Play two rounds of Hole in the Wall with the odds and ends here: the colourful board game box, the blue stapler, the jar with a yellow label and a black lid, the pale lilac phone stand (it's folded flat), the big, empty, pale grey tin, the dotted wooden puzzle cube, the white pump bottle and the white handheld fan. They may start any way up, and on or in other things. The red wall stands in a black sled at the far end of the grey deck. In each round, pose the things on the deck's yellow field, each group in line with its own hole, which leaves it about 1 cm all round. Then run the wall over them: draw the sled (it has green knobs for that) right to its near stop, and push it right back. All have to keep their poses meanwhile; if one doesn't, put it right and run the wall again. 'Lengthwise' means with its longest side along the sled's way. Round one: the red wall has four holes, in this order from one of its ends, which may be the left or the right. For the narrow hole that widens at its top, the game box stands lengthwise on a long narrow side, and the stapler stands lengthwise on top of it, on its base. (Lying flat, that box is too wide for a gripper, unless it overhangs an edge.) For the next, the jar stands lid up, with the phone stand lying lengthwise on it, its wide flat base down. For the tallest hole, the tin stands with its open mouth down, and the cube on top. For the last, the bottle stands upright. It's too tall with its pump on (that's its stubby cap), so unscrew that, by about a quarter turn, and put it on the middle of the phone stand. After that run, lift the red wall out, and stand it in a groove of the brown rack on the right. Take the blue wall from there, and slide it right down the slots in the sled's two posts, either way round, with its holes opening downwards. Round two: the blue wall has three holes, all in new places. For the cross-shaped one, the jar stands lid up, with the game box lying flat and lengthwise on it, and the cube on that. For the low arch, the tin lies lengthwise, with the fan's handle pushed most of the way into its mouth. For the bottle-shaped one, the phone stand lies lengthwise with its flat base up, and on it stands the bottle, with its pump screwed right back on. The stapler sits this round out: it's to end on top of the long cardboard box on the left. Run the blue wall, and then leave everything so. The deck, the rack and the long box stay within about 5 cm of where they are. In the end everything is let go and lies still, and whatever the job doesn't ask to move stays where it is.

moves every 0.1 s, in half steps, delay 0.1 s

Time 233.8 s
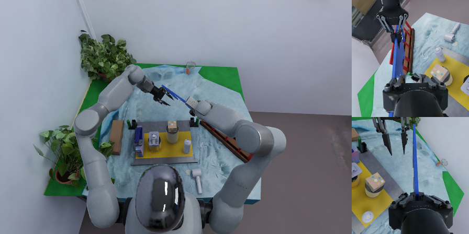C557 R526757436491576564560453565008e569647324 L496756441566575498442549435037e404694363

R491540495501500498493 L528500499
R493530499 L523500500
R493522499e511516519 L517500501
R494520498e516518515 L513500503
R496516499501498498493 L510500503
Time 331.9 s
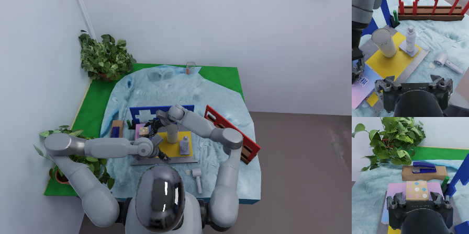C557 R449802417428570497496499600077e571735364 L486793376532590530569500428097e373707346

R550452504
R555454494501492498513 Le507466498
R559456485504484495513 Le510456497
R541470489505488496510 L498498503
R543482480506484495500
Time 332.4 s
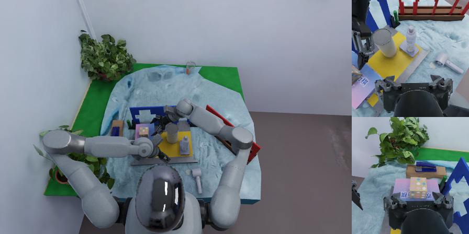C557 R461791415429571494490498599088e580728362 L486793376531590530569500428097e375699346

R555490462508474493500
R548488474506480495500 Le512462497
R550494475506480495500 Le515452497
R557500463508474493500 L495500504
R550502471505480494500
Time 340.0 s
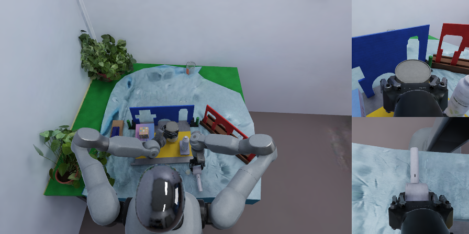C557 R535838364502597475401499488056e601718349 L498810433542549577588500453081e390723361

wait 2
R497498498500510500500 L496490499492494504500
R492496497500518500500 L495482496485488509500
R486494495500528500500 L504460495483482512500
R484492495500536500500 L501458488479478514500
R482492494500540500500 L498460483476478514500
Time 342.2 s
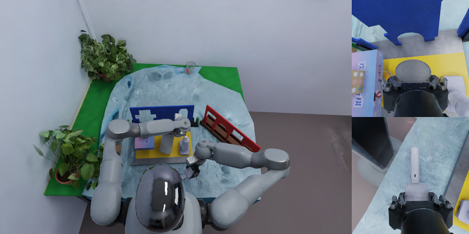C557 R523832357478597489453499588056e615726334 L487822424473591531596527504081e426722372

R483492492500538500500 L489528534
R483492489500538500500 L490530533
R480490490502538501500 L488532531
R495490496504536495500e454372553 L488534529
R498492496502534494500 L488536526e508536496
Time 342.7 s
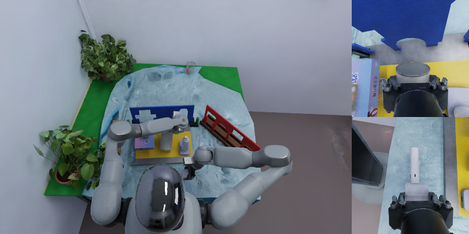C557 R516830355473596498491499600056e613717336 L485829433473591530596527505081e428728372

R493494492500534497500 L486538525e506538495
R489494491501536498500 L487540520
R487494490501536498500e479478517 L487540520
R484492488500536500500e483492515 L488536516
R485492491500536500500 L487534513
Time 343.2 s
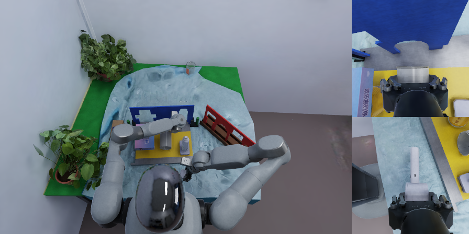C557 R514828353475597508526499597056e607705342 L482838438473591530596527505081e430734371

R483492489500536500500 L491520508
R480490487500536500500 L495508504
R479490488500536500500e468488528 L497504500500500500514
R477490490502536501500e457478535 L498504499500500500514
R485492493501534498500 L498502499500500500511
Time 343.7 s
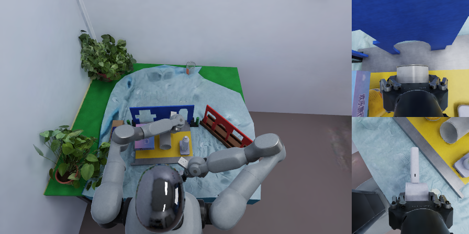C557 R510827351479597514556500583056e604707345 L481841440473591530596527505083e430736371

R486494489500536500500
R480492490500536500500
R480492487500536500500
R479490488502536501500
R480492487499536502500
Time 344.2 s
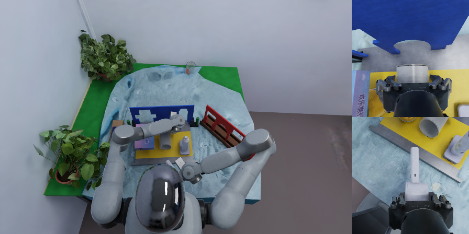C557 R507825350487597522583498556056e596710352 L480841440473591530596527505094e430736371

R477492487499536502500
R479492491500536500500
R479492491500532500500e464534523
R481494492502528501500
R484496495500524503500
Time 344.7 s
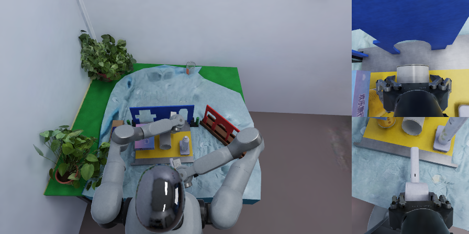C557 R503823348495597525597498526056e587717358 L480841440473591530596527505094e430736371

R486496492499522502500
R488494496500524500500e464500517
R484494495500524500500e458498521
R492494501501512498500
R493498502
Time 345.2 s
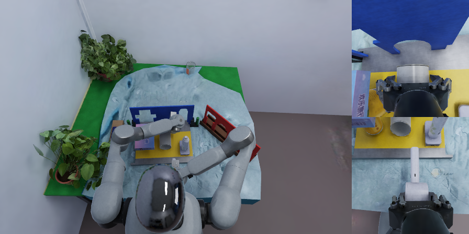C557 R500822346500597525600499506056e581720362 L480841440473591530596527505094e430736371

hold
hold
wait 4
L502490497
L508480493
L515456487
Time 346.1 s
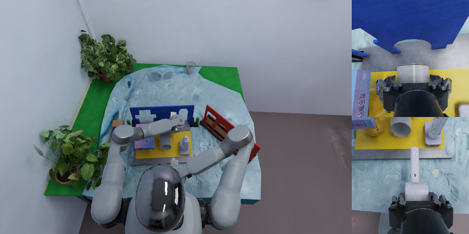C557 R500822346500597525600499505056e579720363 L480841439473591530596527505094e430736371

L522436482
Re496486502 L526428480
Re496484502 L529428479
L520452488
R493510512 L509448495505502496494
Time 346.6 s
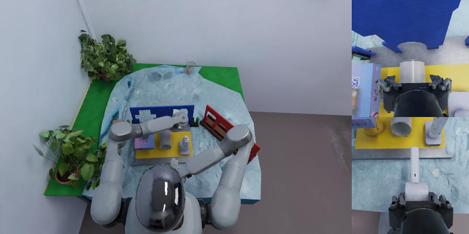C557 R500822346500597525600498505056e578719363 L485826434473591530596527505094e427729372

R484522523 L502436494509504495494
R481526528 L505426496512506494488
R476532534 L501428498513508493488
R468538541 L492430501515510491488
R466544547 L485424506517510491488
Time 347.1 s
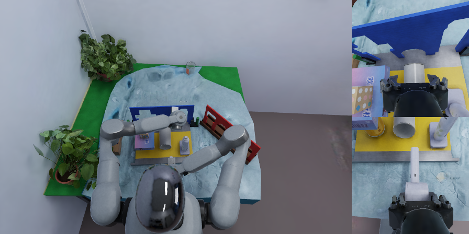C557 R495827352500597525600499505056e575722364 L484811434478589539597522504080e419721371

R477532533e489536501 L496448499512508494488
R480530532e493540499 L491450498509512495488
R473534535502502501500 L481440505512514494488e445452480
R469538547 L470426512515514494488e435444473
R478526531 L484450505511510496488
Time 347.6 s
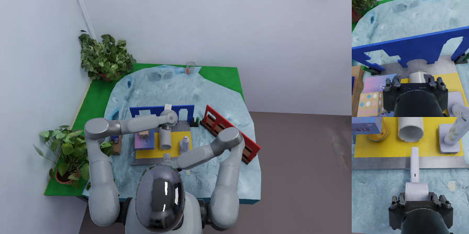C557 R488836361500597526600499505056e571729365 L480795436488585551599516497060e405713367

R490514533e502524497 L478458503507512498488
R493508538e511522493 L468450508510518497488
R496508545 L455436516512518497488
R499504534 L474458505507512498491e456466469
R499502534 L469464507505512496495e457468467
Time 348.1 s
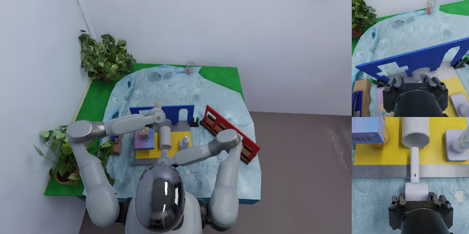C557 R485839370500597526600498505056e569734365 L471783438497581559598514487041e390706359

R498500539 L455462513507518498500
R498500549e512514494 L434456520508518499500
R500498536e513516493 L463472509504512501500
R501502531 L457482510502514501500
R501502538 L448484515502520501500e456482453
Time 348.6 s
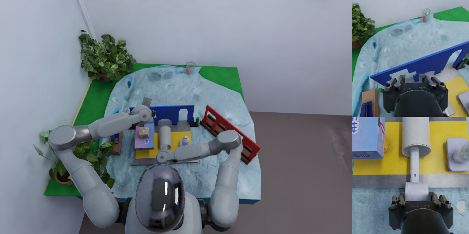C557 R484840378500597526600499505056e570735364 L461775441506578563596513474038e378702349

R499502547 L422480523504518501500e448480442
R499500534e505510496 L451486515503512502500
R497500533e505514496 L449502514499512502500
R499502537 L447508517498520503500
R500502548 L418510525498516506500
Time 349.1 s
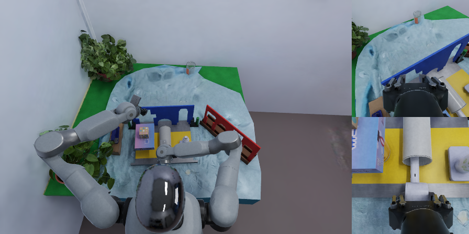C557 R484840385500597526600499505056e570737364 L451773444516577562590514459038e370699341

R500500536 L444504517499510504500
R497500533e502512497 L448516515496510505500
R496502538e501516496 L447528517494518505500e505478494
R499504544 L430536522492518507500
R500502530 L450522519496510505500
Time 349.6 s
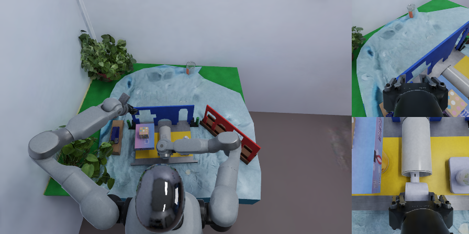C557 R484841395500597526600499505056e570739364 L435779448522580555581516444038e368692336

R497504518 L458528518494510505500
R497508510 L461544515489516507500e533474526
R500512510 L444556517488514509500e541472535
R501510506e504516495 L455534516494510508500
R500504503e504516495 L462536516492508507500
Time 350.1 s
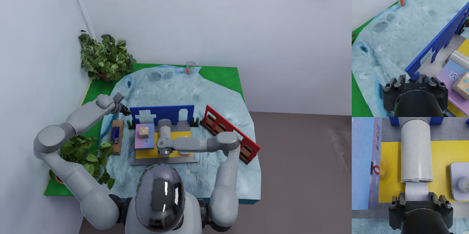C557 R483842399500596526600499504056e569739364 L426789450525585546573515433038e373689339

L470554512487512507500
L462566513484514511500e558504555
L469540514491508508500e548496540
R503502500500500500515 L472540514488506509500
R503502500500500500515 L477556510483510509500
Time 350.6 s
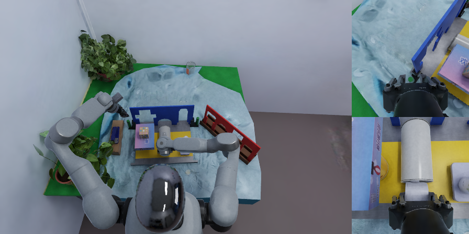C557 R483842400500596526600499505057e569741363 L418802452524591533564511424038e384690350

R503502500500500500512 L474564510481510511500
L477540513489506507500
L482530514492504507500
L488530509492502507500
L494530508491502505500
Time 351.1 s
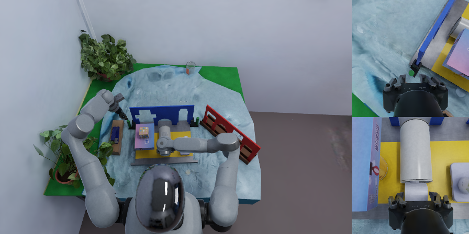C557 R483843400500596526600499504070e569741363 L414814453520596519558505418038e394698360

L492522507492502504500
L493518509496502505500
L494514508496502505500
L496512505
L497510508498502503500
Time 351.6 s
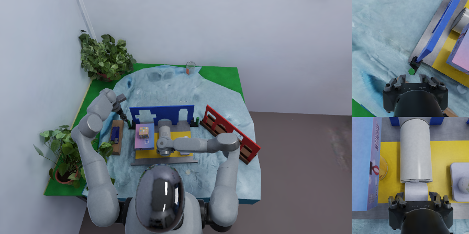C557 R483843400500596526600499505070e569741363 L413820453517598513556501417038e400704364

L496510505496502502500e524514511
L499510504
L494508505498500503500
L498504503
L502500504
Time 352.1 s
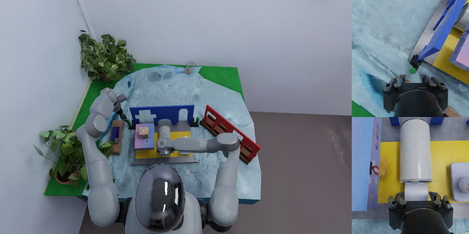C557 R483843400500596526600499505070e569741363 L412823453516598510555499416038e404708366

L500498503
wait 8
R500488497
R501474493
R500446487
R499424484
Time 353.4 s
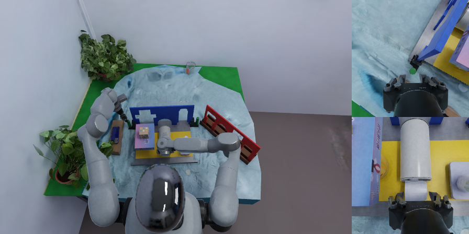C557 R484841398500597526600499505070e570741363 L412823453515598509555500416038e405708367

R496432466
R496450446
R496476456
R496488454
R500496442
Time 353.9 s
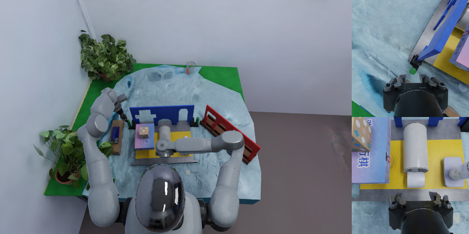C557 R483828389500596526600499504070e573736363 L412823453515598509555500416038e405708367

R496498426
R498500425
R498500428e491490505
R497500432e487484507
R496498456
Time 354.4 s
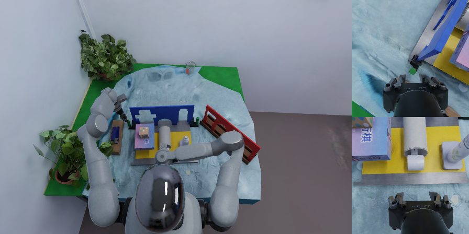C557 R483828372500596526600499503070e573736363 L412823453515598509555500416038e405708367

R497498465
R500498467
R497498465e484480508
R498500470e483474509
R498498480
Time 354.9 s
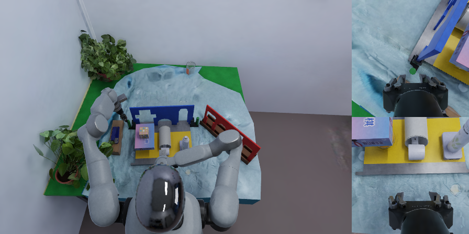C557 R483828363500597526600499504070e570734365 L412823453515598509555500416038e405708367

R498498483
R497498485
R498500486
R500500487e488484506
R499500484e488482506
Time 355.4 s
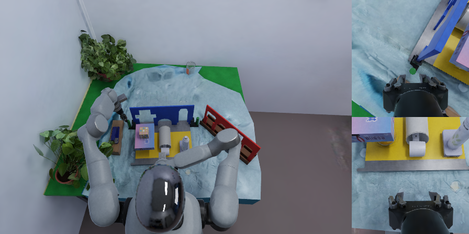C557 R483828360500597526600499504070e568732366 L412823453515598509555500416038e405708367

R499496492
R499498494
hold
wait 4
L505528504
L511558506
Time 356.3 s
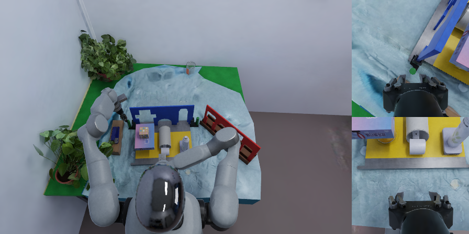C557 R483828358500596526600499505070e567730366 L412823454515598510555500416038e405709367

L512564501
L506548502
L501520506501500498495
L500508500500500500495
L501502498500500500492
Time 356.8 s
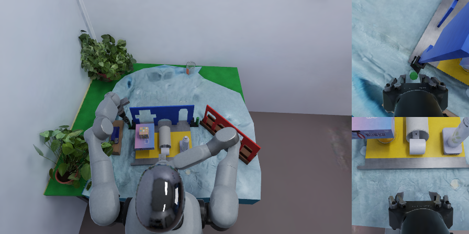C557 R483828358500596526600499505070e567730366 L414834455515598510555500416036e408718369

L501502498500500500492
L501502498500500500492
L500500500500500500492
L501500498500500500492
L498500499500500500492
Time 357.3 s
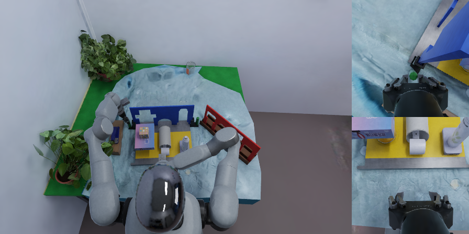C557 R483828358500596526600499505070e567730366 L414834455515598510555500416023e408718369

L497500500500500500492
L499500502500500500492
L499500502500500500495
L497500500500500500506
L499500489
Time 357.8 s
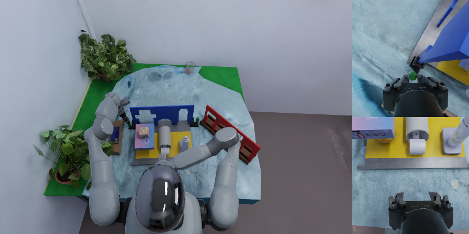C557 R483828358500596526600499505070e567730366 L414834454515598509555500416021e408718369

L500500477
L502500451
L503500431
L504500420
L504500417
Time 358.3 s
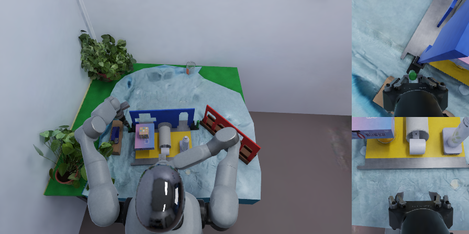C557 R483828358500596526600499505070e567730366 L415834447515598510555501416022e402709366

L505500418
L505500418
L505500418
L505500418
L505500418
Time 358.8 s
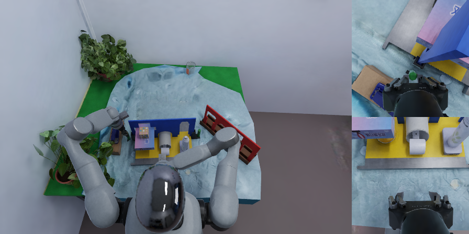C557 R483828358500596526600499505070e567730366 L416834427515598510555500416022e389697356

L504500420
L504500420
L504500420
L504500420
L504500420
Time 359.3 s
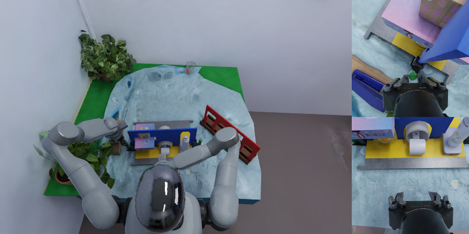C557 R483828358500596526600499505070e567730366 L417834408515598510555500416021e380691347

L504500427e486472472
L503500437e496472482
L502500448
L503500470
L501500476
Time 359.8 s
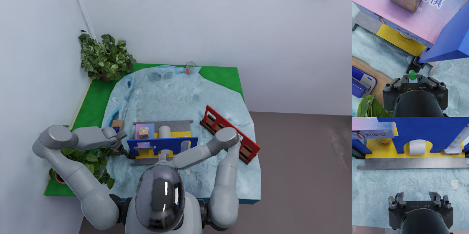C557 R483828358500596526600499505070e567730366 L417834393515598510555500416021e376686341

L501500476e510480497
L502500474e514478501
L501500483
L501500486
L501500486
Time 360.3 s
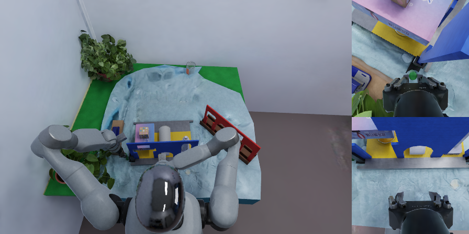C557 R483828358500596526600499505070e567730366 L418834389515598510555500416021e377683341

L501500486e509488502
L501500486e513486503
L501500486
L501500486
L502500491
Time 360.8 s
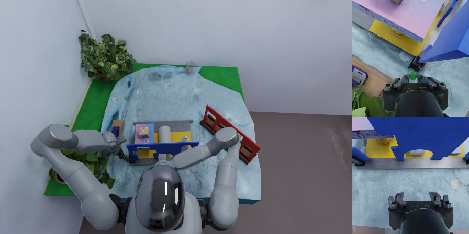C557 R483828358500596526600499505070e567730366 L418834386515598510555500416022e378681341

L501500493
L501500493
L502500494
L502500494
L501500493
L501500493
L502500494
L502500494
L501500493
L501500493
L502500494
L502500494
L499500507
L500500520
L498500549
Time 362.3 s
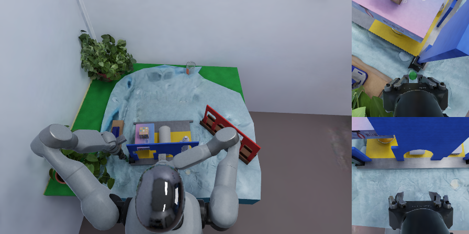C557 R483828358500596526600499505070e567730366 L418834386515598510555500416021e378681340

L497500569
L497500556
L497500556
L497500566
L497500556
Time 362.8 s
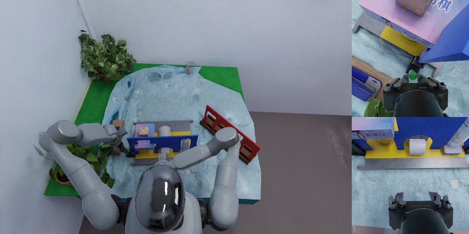C557 R483828358500596526600499505070e567730366 L417834398515598509555499416022e383684346

L496500558
L496500568
L496500558
L496500558
L496500568
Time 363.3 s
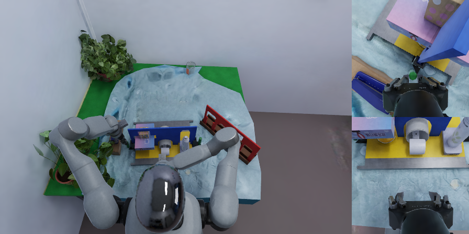C557 R483828358500596526600499505070e567730366 L416834413515598509555499416022e389688353

L495500559
L496500560
L496500568
L496500558
L495500559
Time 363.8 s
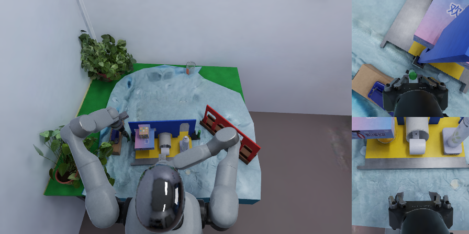C557 R483828358500596526600499505070e567730366 L416834426515599509555499416022e395693359

L496500568
L496500558
L496500555
L496500555
L494500556
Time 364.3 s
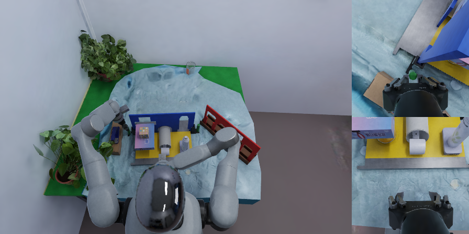C557 R483828358500596526600499505070e567730366 L415834441515599509555499416022e402702364

L496500538
L497500530
L498500526
L498500526
L498500519
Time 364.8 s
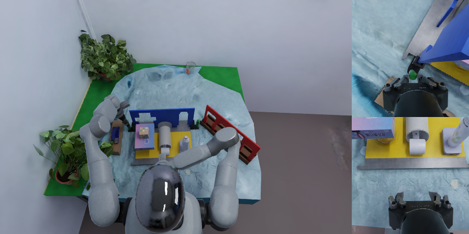C557 R483828358500596526600499505070e567730366 L414834449515598509555500416022e407710368

L498500516
L498502516
L499502514
L497500513
L499500514
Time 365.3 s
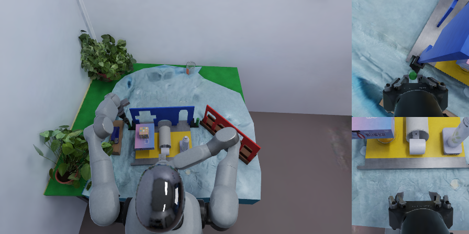C557 R483828358500596526600499505070e567730366 L414834453515598509555500416021e409714369

L497502513
L498500509
hold
hold
hold
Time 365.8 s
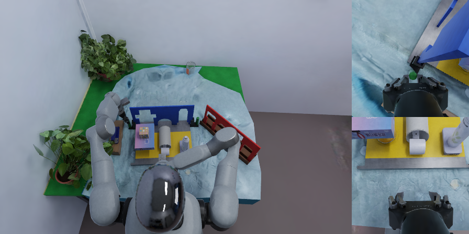C557 R483828358500596526600499505070e567730366 L414834454515598509555499416022e411717369

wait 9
L499502502501500498517
L499502502501500498517
L499502502500500500513
L500502497
L501502496
